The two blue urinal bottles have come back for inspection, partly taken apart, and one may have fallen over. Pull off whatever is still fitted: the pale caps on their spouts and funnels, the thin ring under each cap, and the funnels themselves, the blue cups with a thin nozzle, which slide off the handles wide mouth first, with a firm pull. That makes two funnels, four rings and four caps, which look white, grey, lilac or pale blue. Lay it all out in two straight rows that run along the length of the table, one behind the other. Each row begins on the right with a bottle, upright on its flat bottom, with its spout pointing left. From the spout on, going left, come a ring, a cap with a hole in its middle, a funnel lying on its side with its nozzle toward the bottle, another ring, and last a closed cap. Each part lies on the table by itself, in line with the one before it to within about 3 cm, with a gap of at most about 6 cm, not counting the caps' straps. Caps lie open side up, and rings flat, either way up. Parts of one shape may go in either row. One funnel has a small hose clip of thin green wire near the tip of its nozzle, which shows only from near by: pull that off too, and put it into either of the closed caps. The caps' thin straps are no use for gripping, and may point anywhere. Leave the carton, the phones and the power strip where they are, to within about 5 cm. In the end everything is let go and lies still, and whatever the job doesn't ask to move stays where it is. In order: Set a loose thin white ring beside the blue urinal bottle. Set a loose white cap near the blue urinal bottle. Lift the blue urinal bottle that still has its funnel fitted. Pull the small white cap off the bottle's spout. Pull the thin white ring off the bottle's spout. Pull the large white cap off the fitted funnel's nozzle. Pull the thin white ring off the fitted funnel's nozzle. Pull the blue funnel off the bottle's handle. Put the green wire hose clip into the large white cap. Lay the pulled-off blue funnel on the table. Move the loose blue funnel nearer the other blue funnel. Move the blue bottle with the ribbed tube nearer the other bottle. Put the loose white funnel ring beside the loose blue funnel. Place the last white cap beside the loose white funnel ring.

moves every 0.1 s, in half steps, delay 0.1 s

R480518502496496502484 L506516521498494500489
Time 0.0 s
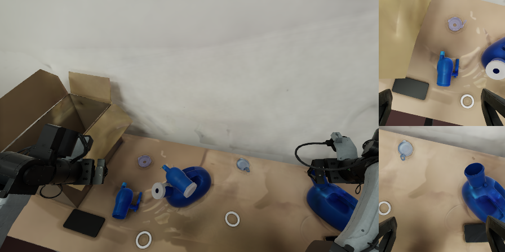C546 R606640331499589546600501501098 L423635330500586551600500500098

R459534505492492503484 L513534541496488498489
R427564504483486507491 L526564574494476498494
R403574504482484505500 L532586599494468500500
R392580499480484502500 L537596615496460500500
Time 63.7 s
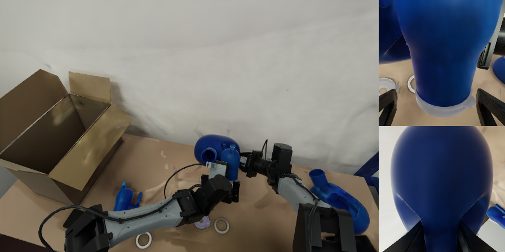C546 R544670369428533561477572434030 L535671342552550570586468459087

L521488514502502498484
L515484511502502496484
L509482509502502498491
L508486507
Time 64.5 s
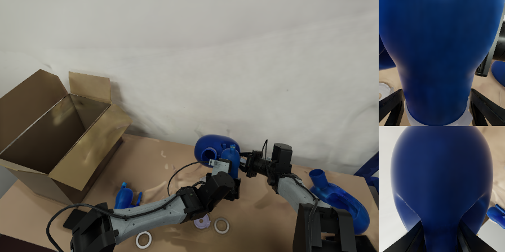C546 R545670369428533561477572434030 L538670344553549569585467458072

L502500502502500500460
L500500502502500500460
L500500500500500498460
L500500500500500498460
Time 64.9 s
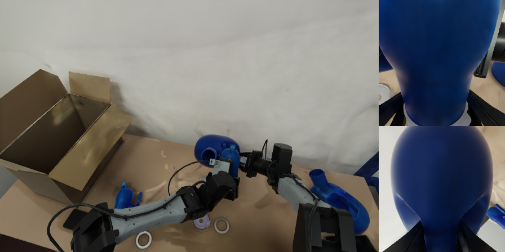C546 R545670369428533561477572434030 L538670344553549569585468458062

L500500500500500498460
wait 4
L501516488
L502532478
L501544468
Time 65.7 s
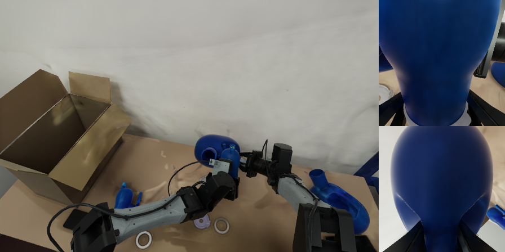C546 R545670369429533562478573435030 L538670345554547570584467458062

L497554460
R496498498 L497546462496498506490
R498496500 L499536468495500508490
R498496500 L502516476496500506490
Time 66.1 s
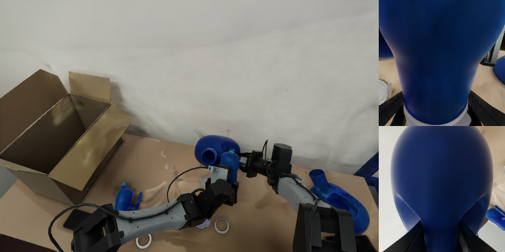C546 R545671369429534561477571434030 L538676341554547570584467457062

R498496500 L497510490
R498496502 L495510492
L495510492
L494508494
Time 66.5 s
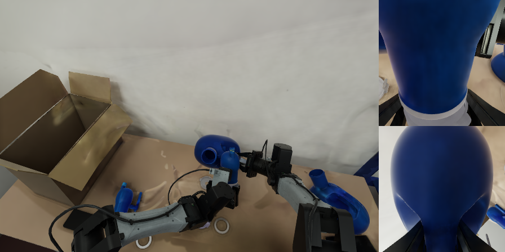C546 R545670369428533561477571434030 L538676340554547570584466458062

L496506496
L498502496
hold
hold
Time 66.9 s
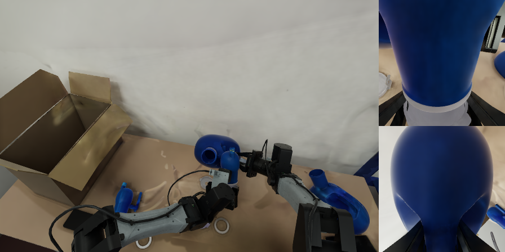C546 R545670369428533561477572434030 L538678339552549570585468459062

hold
L502496500
L502496500
L502496500
L502496500
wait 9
L495516486502500502490
L488534469502500504490
L461556459501498512490
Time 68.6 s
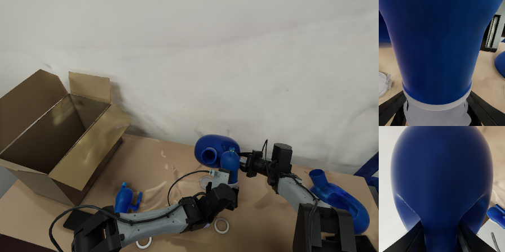C546 R545670369428533561477572434030 L538679338552549570585468458062

L435568457502494520490
R502474494506506496490 L405552488506486521490
R505446488515510493490 L390528517513480515490
R504400474529522486490 L375512556517472511490
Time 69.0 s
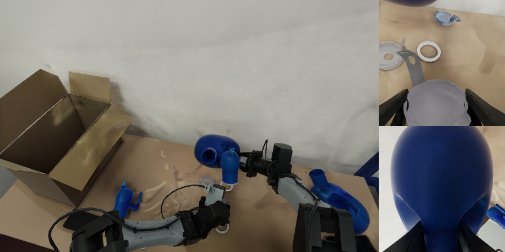C546 R545669369429532562476572435030 L526695331543557570590481461062

R501364458542532481490 L363510587521466510490
R488370449542538479490 L355506609521460510490
R482394454538544481490 L355502613521460508490
R478450476524548482490 L359492609522462506490
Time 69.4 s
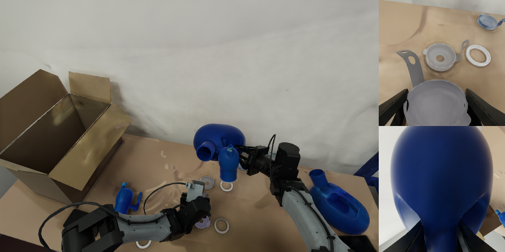C546 R542648362437523574477586454030 L507700343527555579596489475062

R478492494513550483490 L361488607520462506490
R466536519504554478490 L357486603518462505490
R457560533502560472490 L354488599516464505490
R444574552505566468490 L348496590513464509490
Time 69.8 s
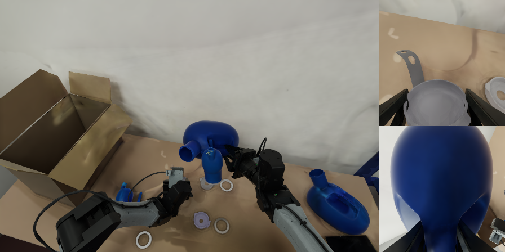C546 R527646359451524584481591463030 L483700363506547588600492498062

R443586566509572465490 L345500582509466511490
R466566578520578474490 L344502574507466511490
R485522585535582483490 L340508568503468512490
R514466577546574496490 L353510553499472514490
